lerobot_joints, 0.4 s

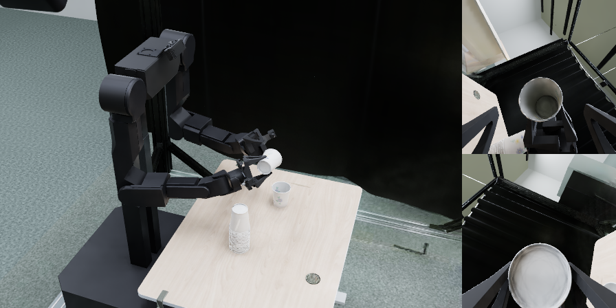R joints 0 1 11 -96 -77 16 24, 437 -38 253, 76 60 24, 40 -15 -91, 60. L joints -3 -5 -11 92 85 -26 -23, 409 68 235, 73 -60 31, -43 -6 90, 98. Camera 820 -1466 1309, -28 78 -56, 94 34 0
{"right_j1.pos": -0.5, "right_j2.pos": 0.7, "right_j3.pos": 11.1, "right_j4.pos": -95.6, "right_j5.pos": -77.4, "right_j6.pos": 15.6, "right_j7.pos": 23.6, "right_grip.pos": 60, "left_j1.pos": -3.4, "left_j2.pos": -5.1, "left_j3.pos": -10.6, "left_j4.pos": 92.2, "left_j5.pos": 85.5, "left_j6.pos": -26.3, "left_j7.pos": -23.4, "left_grip.pos": 98}

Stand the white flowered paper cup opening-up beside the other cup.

{"right_j1.pos": -2.0, "right_j2.pos": -0.7, "right_j3.pos": 12.3, "right_j4.pos": -90.4, "right_j5.pos": -81.3, "right_j6.pos": 20.1, "right_j7.pos": 21.4, "right_grip.pos": 59, "left_j1.pos": 0.4, "left_j2.pos": -2.1, "left_j3.pos": -11.6, "left_j4.pos": 89.0, "left_j5.pos": 86.4, "left_j6.pos": -25.5, "left_j7.pos": -22.7, "left_grip.pos": 100}
